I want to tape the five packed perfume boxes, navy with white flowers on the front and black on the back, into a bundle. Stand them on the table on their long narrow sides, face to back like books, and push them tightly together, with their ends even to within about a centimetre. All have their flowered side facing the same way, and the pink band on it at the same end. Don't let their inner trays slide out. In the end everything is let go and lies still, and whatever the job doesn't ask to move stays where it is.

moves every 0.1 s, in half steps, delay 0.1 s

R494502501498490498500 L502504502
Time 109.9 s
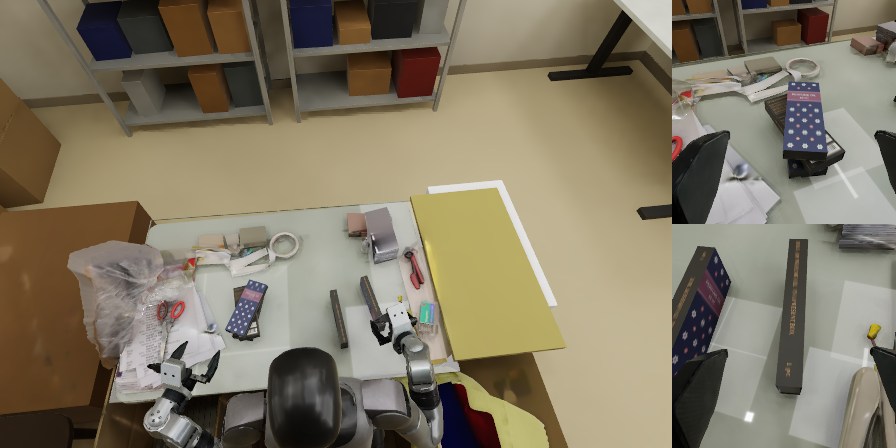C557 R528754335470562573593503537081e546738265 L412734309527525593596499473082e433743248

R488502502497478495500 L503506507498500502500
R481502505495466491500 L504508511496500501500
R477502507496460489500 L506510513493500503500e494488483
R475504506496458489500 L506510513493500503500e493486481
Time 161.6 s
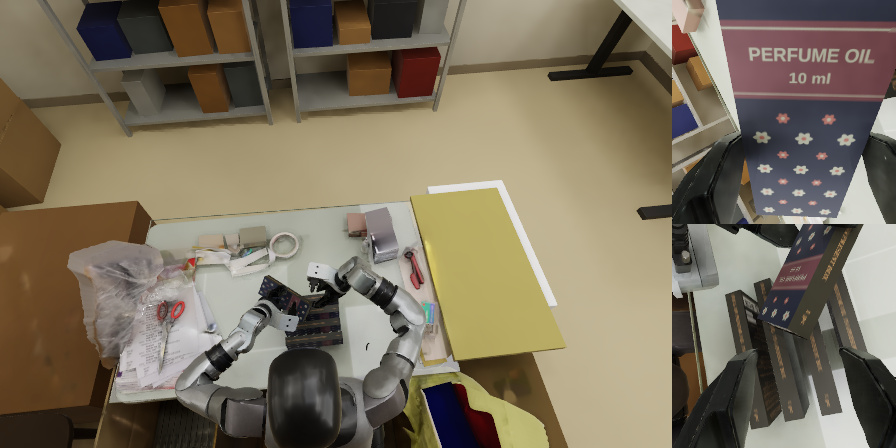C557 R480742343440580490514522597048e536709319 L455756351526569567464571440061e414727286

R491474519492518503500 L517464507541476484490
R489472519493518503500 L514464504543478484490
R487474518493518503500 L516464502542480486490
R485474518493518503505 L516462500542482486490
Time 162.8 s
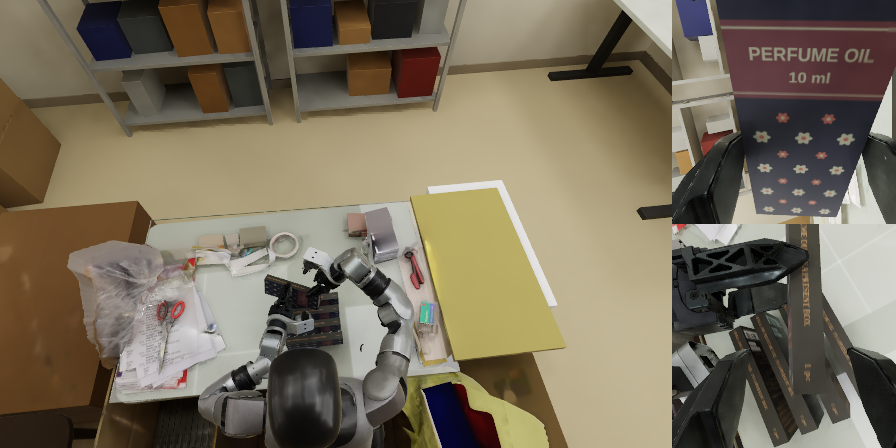C557 R476736348438578495532531589055e530706322 L460748352515533593489594469061e423740280

R498494502 L502492498
R500496502 L502496498
hold
hold
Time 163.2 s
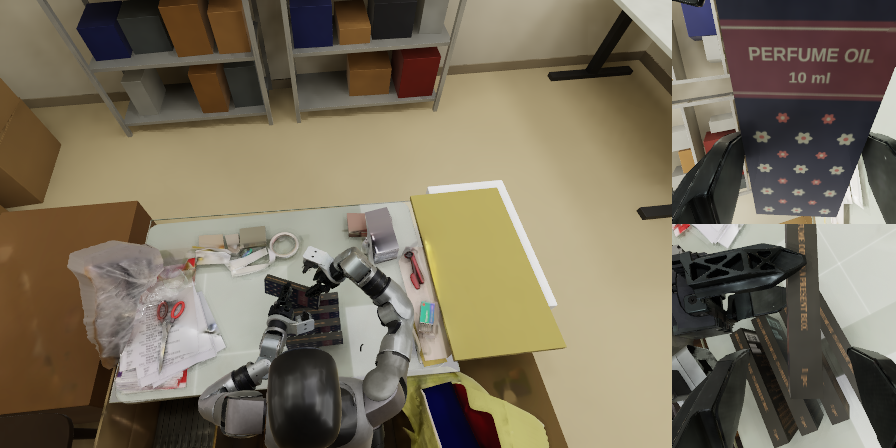C557 R476735348438578495532531589055e529706322 L461747351515531594490595470061e423740280

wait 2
R489514504498498502495
R478528509495498503495
R471540508498500502491
R469544504500500500494
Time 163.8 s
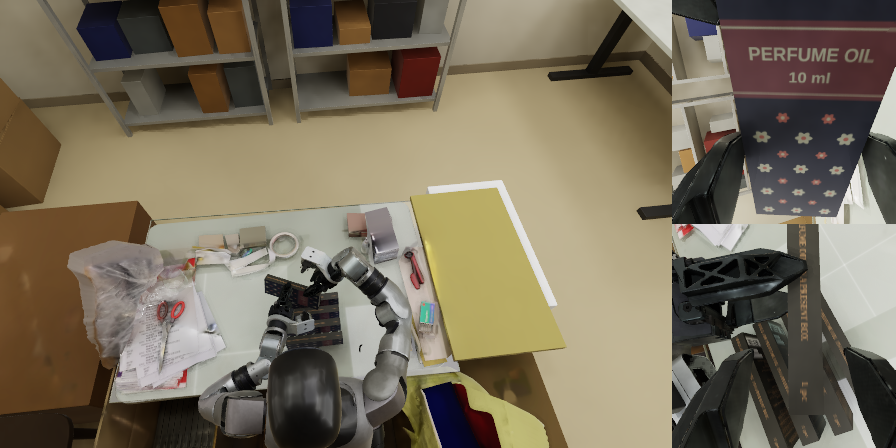C557 R473738349436577493530534589050e528707322 L461747351515531594490595470061e423740280

R475538502500502500493
R481528503502502500495
R490518502502502498494
R494510501
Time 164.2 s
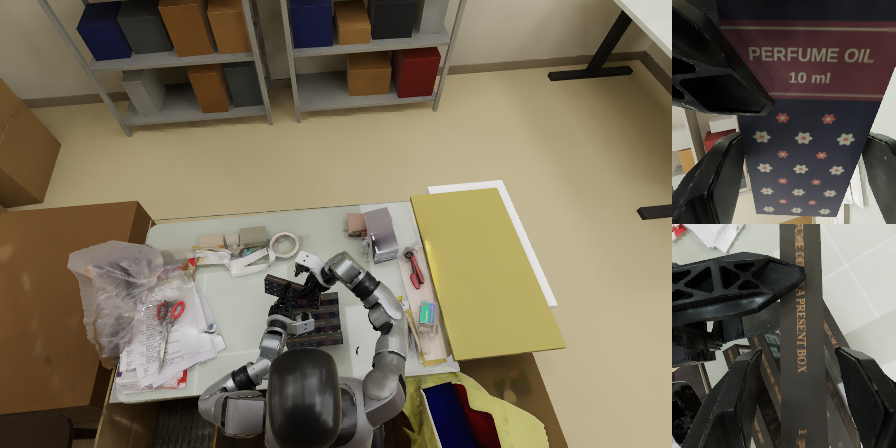C557 R469744349436577493531534589041e524711322 L461747351515531594490595470061e423740280

R498504500500500500471
R498504500500500500473
R498502500500498500485
R498502500500500500488
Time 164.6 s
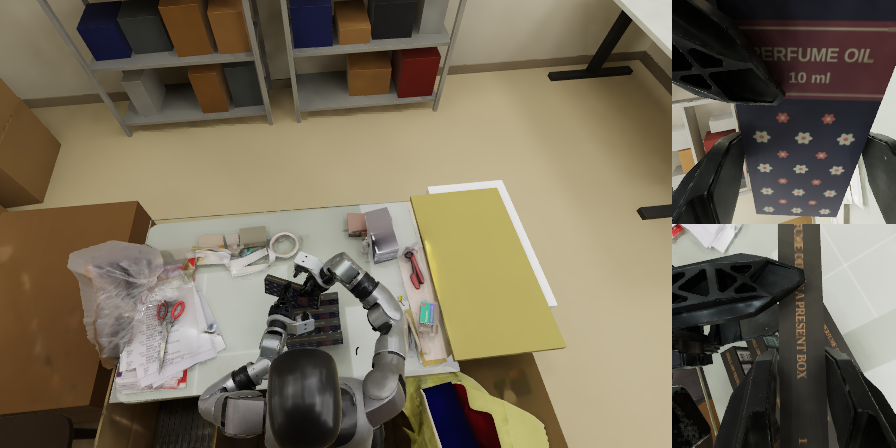C557 R469744349436577493531534589023e524711322 L461747351515531594490595470061e423740280

R498502500500500500488
R498502500500500500488
L500498500500500500514
L500498500500500500513
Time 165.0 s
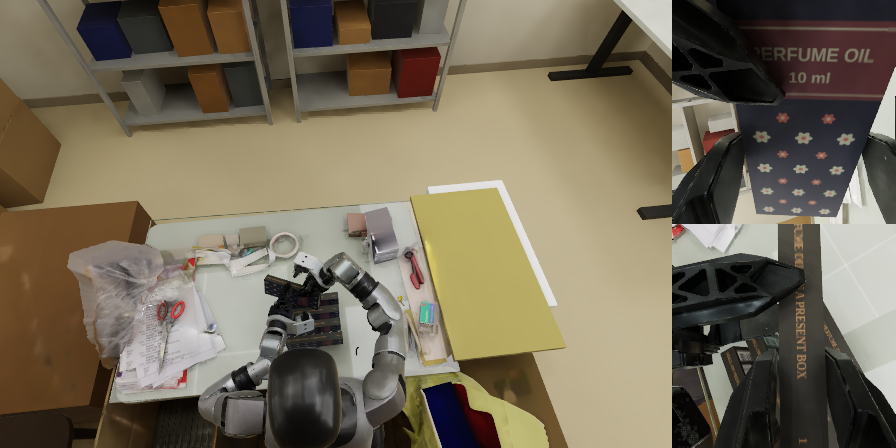C557 R469744349436577493531534589023e524711322 L461747351515532594490595470062e423740280

L502500500500500500510
hold
hold
L498502502
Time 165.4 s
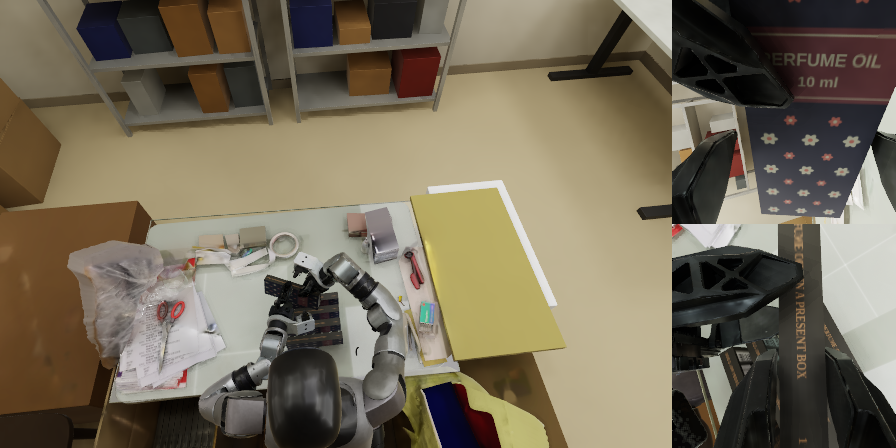C557 R469745349436577493531534589023e524711322 L461747351515531594490595470073e423740280

L482504499498500502507
L468506495496502499507
R508502487502496500490 L461508492
R518504474502492500490 L465504493495502495500
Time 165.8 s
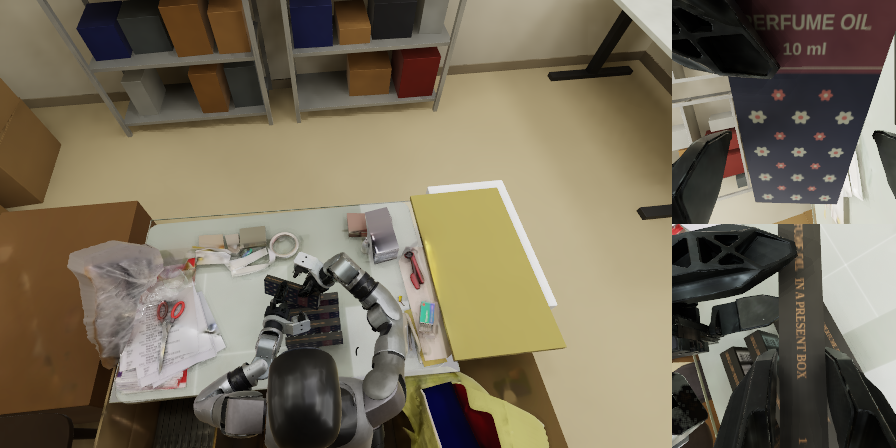C557 R469745349436577493531534589023e524711322 L457748351514532593488594469079e420738278

R523504467502490500490e538502491 L463502492494502497500
R521502465500490500490e538498491 L461502492494502497500
R518504460498488502490 L459502488492504497496
R516506458498488502490 L460502486491506495500
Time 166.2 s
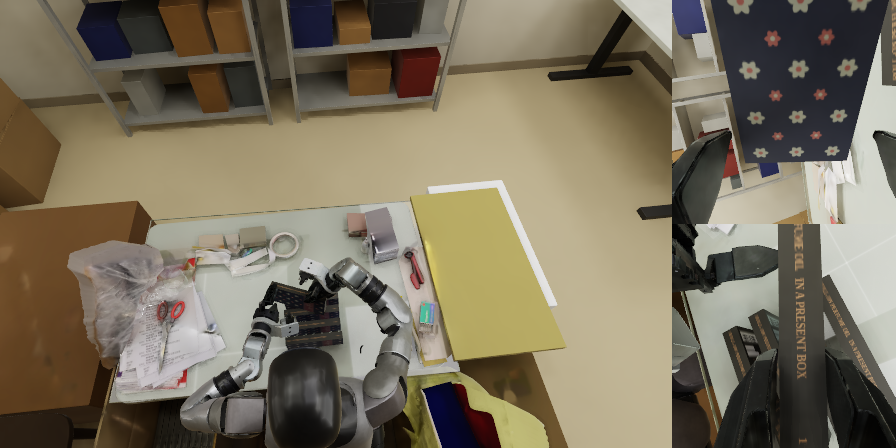C557 R473746344437577491527533590023e530712320 L450749349515536592488593466079e415733274

R520504462500488502490 L465498479483510493492
R519504464500488500490 L474494474477512493494
R522504463502488500490 L487488468471514490489
R520504461502488502490 L496488461466516487491
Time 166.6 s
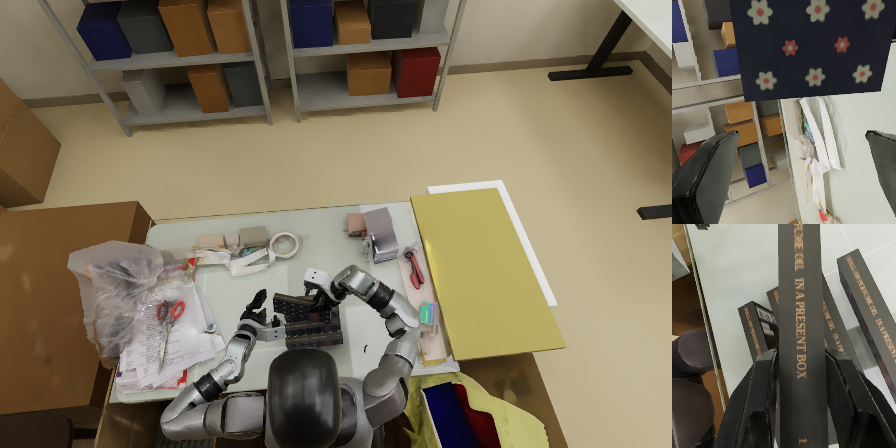C557 R477747338438577486521533592023e535714318 L443750345521545587486589457069e409725269

R518504458502488502490 L507492454462516482489
R516502460504488503490 L513496453462514480493e489464480
R516502458506488501490 L519504450469512479490e495480477
R516502458508488501490e533494483 L520510448473510480493
